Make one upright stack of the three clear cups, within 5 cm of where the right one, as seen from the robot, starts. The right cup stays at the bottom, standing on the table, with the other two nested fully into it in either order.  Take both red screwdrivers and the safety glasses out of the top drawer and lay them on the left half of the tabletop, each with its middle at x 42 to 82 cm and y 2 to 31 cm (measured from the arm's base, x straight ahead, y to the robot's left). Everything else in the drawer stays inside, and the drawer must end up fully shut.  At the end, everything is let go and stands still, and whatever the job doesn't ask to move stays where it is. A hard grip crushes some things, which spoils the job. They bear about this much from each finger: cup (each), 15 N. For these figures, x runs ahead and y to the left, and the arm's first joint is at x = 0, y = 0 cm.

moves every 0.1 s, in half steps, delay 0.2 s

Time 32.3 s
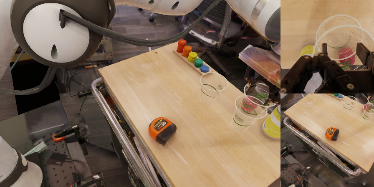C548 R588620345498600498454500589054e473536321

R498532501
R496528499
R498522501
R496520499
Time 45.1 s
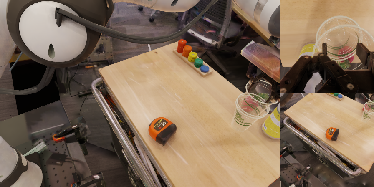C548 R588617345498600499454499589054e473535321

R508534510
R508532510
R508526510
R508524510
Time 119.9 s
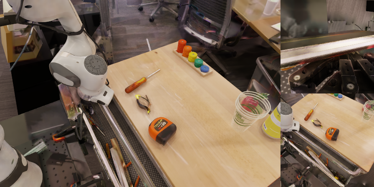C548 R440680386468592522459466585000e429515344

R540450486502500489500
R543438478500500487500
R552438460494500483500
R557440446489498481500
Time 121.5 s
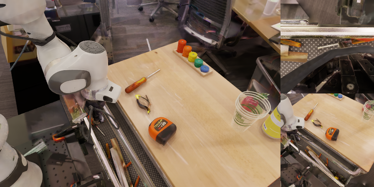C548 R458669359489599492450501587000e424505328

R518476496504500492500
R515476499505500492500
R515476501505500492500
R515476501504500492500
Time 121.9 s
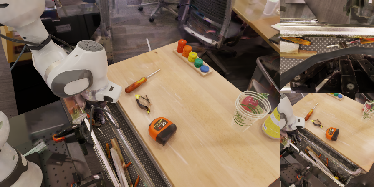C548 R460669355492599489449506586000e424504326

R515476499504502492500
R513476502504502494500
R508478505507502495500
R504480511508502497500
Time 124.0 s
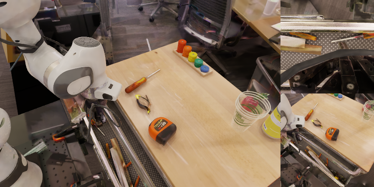C548 R463665354495599489451507587000e424502320

hold
hold
hold
hold
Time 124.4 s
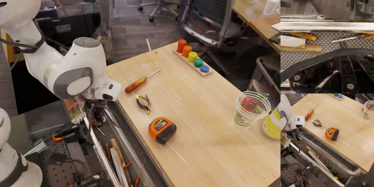C548 R463665354496599489450507587000e424502320

hold
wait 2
R504518492493496505500
R504538482484492510500
R505552473482494515500
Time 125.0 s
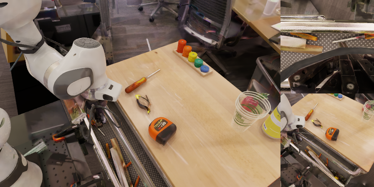C548 R463666354495599489450507586000e424503323

R507560468481496519500
R509558471487498517500
R510554480493500515500
R503546486496502512500
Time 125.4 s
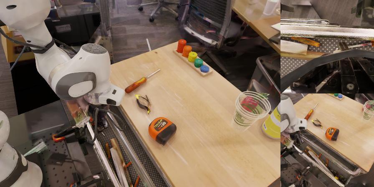C548 R463673350489598483447509584000e427507331

R499540492499502509500
R496526495
R497512497
R493502511505502496500
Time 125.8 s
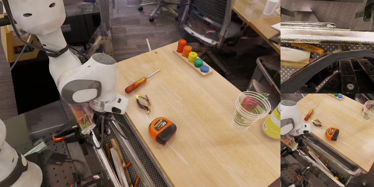C548 R462679348485597481447508585000e431511338

R490496525509504488500
R484496533511504483500
R477498532512502481500
R479498529513504478500
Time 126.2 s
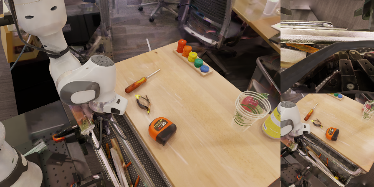C548 R462680351489598484448508585000e432512339

R480500528515504478500
R487500528515504476500
R491500527515506476500
R498500535512506481500
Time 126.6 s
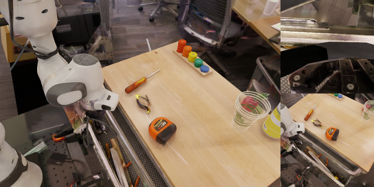C548 R460681357501600492447507585000e430513341

R500502542510506488500
R504502545510506492500
R508502550508504493500
R507500536507504495500
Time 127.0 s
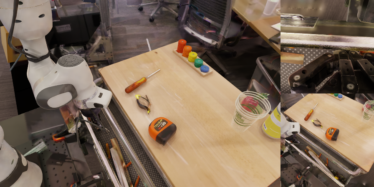C548 R459680362510599497448507585000e430515344

R503496520506506498500
R496476506507506502500
R491456499508506504500
R484440504507506508500
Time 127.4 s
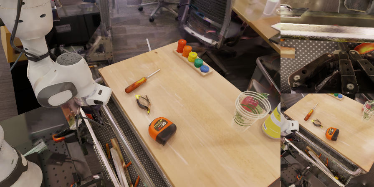C548 R460680366511599500448506585000e430515344

R477428513507506514500
R468432524507506521540
R465438532506506523540
R472454523505506519540
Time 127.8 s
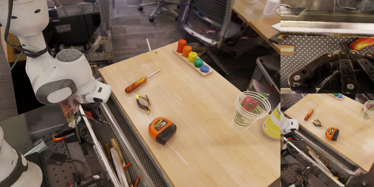C548 R459675368507600502449502586003e428511339

R475462520503506520540
R477470519502506518540e478480463
R480472522502506518540e480482469
R486474520504504516533
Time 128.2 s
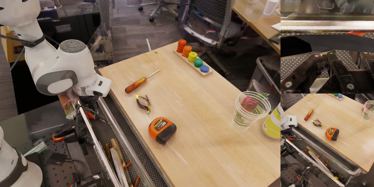C548 R455671371499600503451497587041e425507333

R483476519503504514523
R485478516501504515514
R482478515501504515500
R483476517502504516500
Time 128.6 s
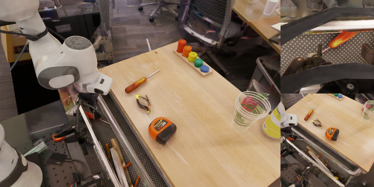C548 R453670373493600504453494588073e424506332

R484476514501504515500
R489478510502504510500
R494480506501504508500
R495482504500502506500
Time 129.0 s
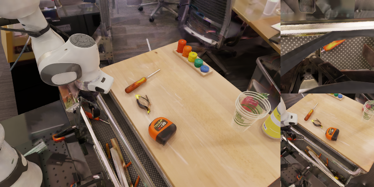C548 R451669375488599504454491589073e424506331

R494484502502502506500
R494484502
R496484501
R498488501
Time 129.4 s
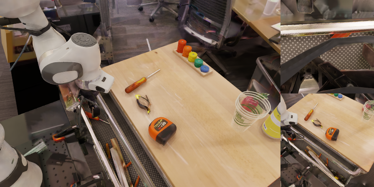C548 R451668376487599504455491589073e423506330

R497492499
R499498496
R498502494
R498504494
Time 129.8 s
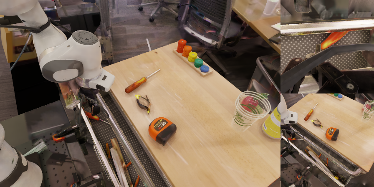C548 R451666376486599505456489589073e423505328

R498504494
hold
hold
hold
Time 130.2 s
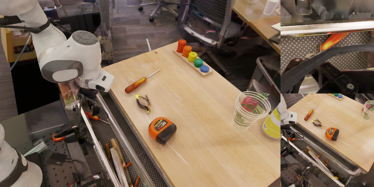C548 R450666376485599504456489589073e423505328

hold
hold
hold
hold
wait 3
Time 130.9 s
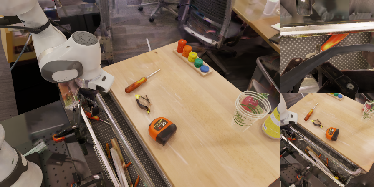C548 R450666376485599505455489589073e423505328

hold
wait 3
R498526505495502498500
R495552510492504496500
R495568508488504496500
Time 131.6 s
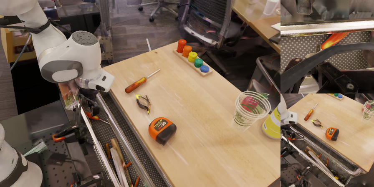C548 R451666376486599505455489589073e423505330

R495578508485504495500
R499574509485504495500
R503566509488502496500
R505556509490502497500
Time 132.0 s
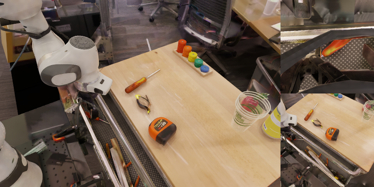C548 R449674375489599500455495589073e425509337

R508548505490502497500
R508534505492504496500
R508520504493504498500
R507510502495500498500
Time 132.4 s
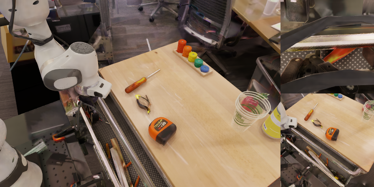C548 R449681375490599496454499589073e426513344

R506502500
R504500499497496499500
R501498497497494499500
R499498496494496502500
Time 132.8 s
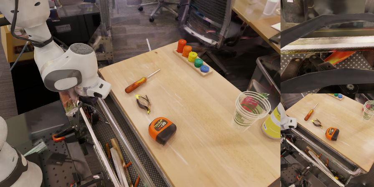C548 R448681375491599495453501588073e425514346

R499496496494498506500
R496496495491500510500
R494494496490502514500
R497486499491502512500
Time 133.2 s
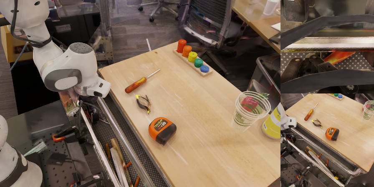C548 R448682374491599493450501587073e425514346

R500480500495502508500
R499482498496502506494
R497484499495502504494
R497492497495504504460
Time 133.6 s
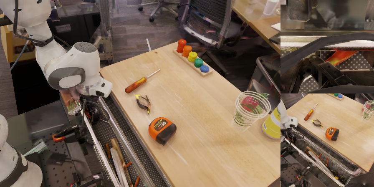C548 R448681374488599491450501586072e425514345

R497498497492504503460
R497498497492504503460
R497498497493502505460
R499498496495502504460
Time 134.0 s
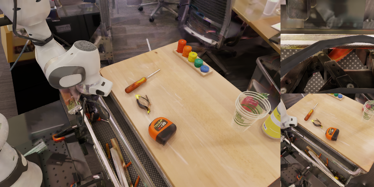C548 R448680375488599491450502586044e424514345

R501498496495502504466
R500500494495504504476
R500500494495504504478
R500500494495504504478
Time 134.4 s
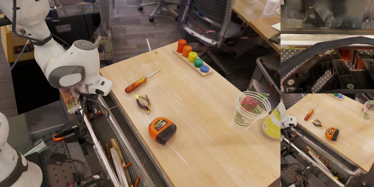C548 R448680375488599490450502586022e424514345

R501500496496502501478
R501500496
hold
hold
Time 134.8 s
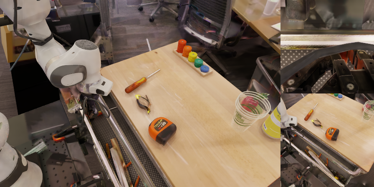C548 R448680374487598489451503587022e424514345

hold
hold
R499486503
R498470505
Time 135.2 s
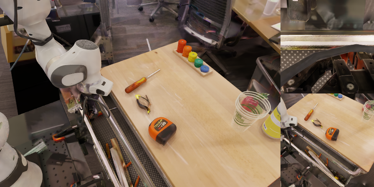C548 R448680374486598488451504587022e424513345

R502470510507500495490
R503470514513500489490
R508476512517500483490
R513480508520500478490
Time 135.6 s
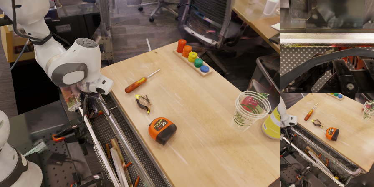C548 R448678375488599488451504587022e423513344

R513478508519500481490
R516474509518500485490
R517464511514500497490
R515454514509500507490
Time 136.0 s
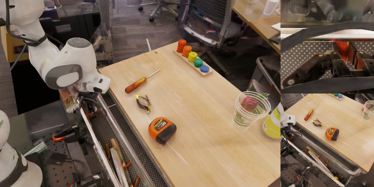C548 R451677376496600495451503587022e422511342

R514452510505498515490
R510452509500498519490
R509456507497498522490
R508460505495498523490
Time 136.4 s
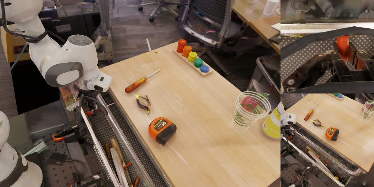C548 R451673376491599495452500588022e422509338

R508466504495498523490
R507470502495498523490
R505474502496498525490
R505478502494498525490
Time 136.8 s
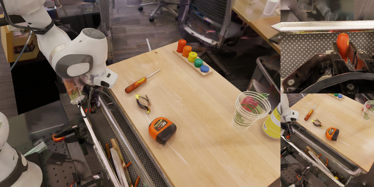C548 R451669376479597490453498588022e424507334

R506480504494498525490
R506484504495498523490
R504488505495496523490
R503492503494496524490
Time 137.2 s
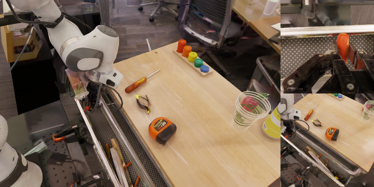C548 R450665375466593486455497589022e426507333

R501498504492496524490
R499500504492496524490
R499504503492496524490
R496506499492496524490
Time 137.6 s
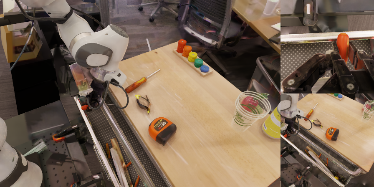C548 R448663373455587481455496589022e428509335

R491500493494496524490
R487494488494498524490
R477468483495496517490
R472444480496494512490
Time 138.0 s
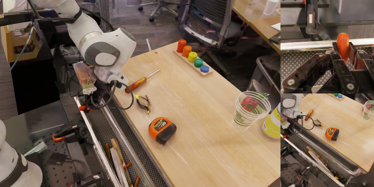C548 R445662371445580475456498590021e430511337

R456428478493492515490
R440416475488494519490
R425400474488492519490
R418392474488490515490
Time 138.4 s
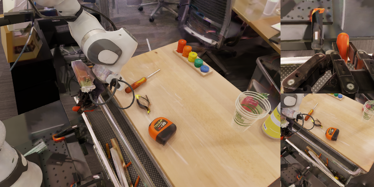C548 R439654366439572468453499588021e429509335

R433384486500482500490
R450378497510476488490
R486394515522476473490
R515410529530478466490
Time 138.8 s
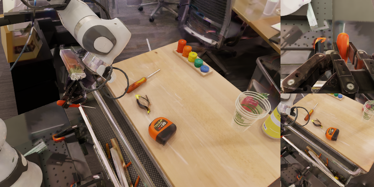C548 R430640363438567458445502584021e424505326

R541440538534482464490
R560468549536484464490
R557490545532488470490
R561508550527488475490
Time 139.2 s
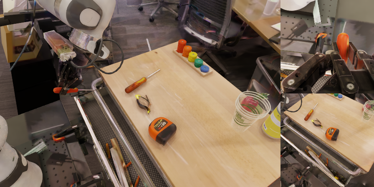C548 R436628367455581461437502577021e418500312

R566518555524488479490
R577522560524486479490
R563520552520488484490
R568522554519490487490
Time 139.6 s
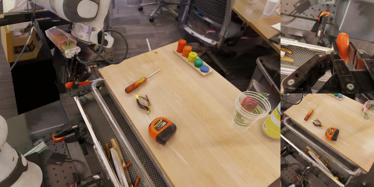C548 R445629373467589468433502575021e417499309

R579528559517490488490
R589532566519488487490
R575528556516490490490
R578532557514492491490
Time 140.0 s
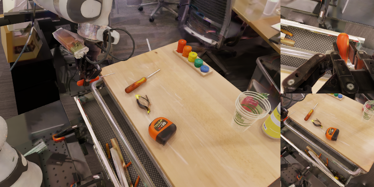C548 R454631378475593474431502573021e418500312

R581534560516492490490
R589536566515494488490
R575530556514494491490
R576534558514494491490
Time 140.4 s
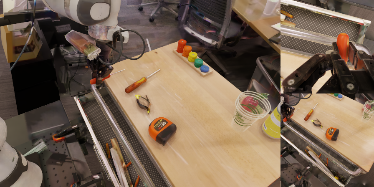C548 R463635384480596478431502572021e421501318

R579536559514494491490
R579538561514494491490
R569534556512494493490
R561530552513494495490
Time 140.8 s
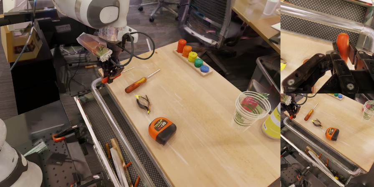C548 R473639390485597482431503572021e424504324

R554526549513494495490
R547522547512496498490
R539520543512496498490
R530522536510496498490
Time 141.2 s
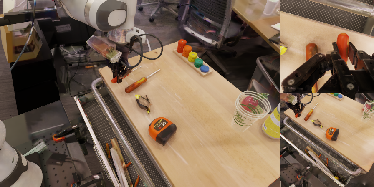C548 R480643393488598484430503571021e427506330

R522524530511496500490
R514524527509496501490
R511524526509496501490
R511524526509496501490
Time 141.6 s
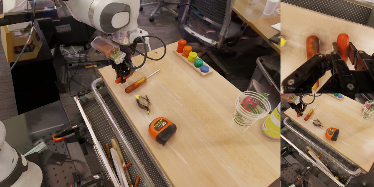C548 R482645395489598484430504571021e428508332

R511524526511498500490
R509520526511498500490
R509514524511496500490
R509508524509496501490
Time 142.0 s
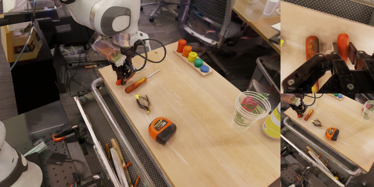C548 R483648395489598484430504571021e429508334

R509506524509496501490
R509506524509496501490
R506506523509496501490
R507506519509498501490
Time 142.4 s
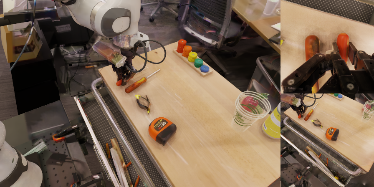C548 R483648395489598485430503571021e429509335

R503504514505498502490
R501502508
R499500504
hold
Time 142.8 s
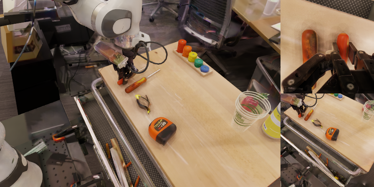C548 R484649398489599488429500570021e430509335

hold
hold
hold
hold
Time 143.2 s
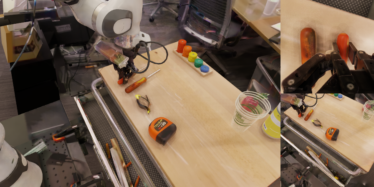C548 R484649398488599488429500570021e430510335

R499498498500500500518
R499498498500500500518
R499498498500500500518
R499498498500500500510
hold
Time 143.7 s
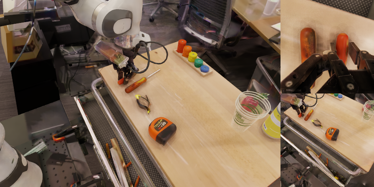C548 R484649398488599488429500570038e430510335

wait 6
R503474501
R506450504
R503424503
R500408500499502498500
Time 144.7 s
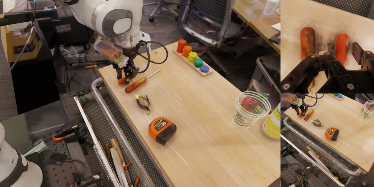C548 R484647399488599489429500570039e429509334

R475426477498508494500
R450452456497514492500
R441478449495514493500
R423498440497514491500
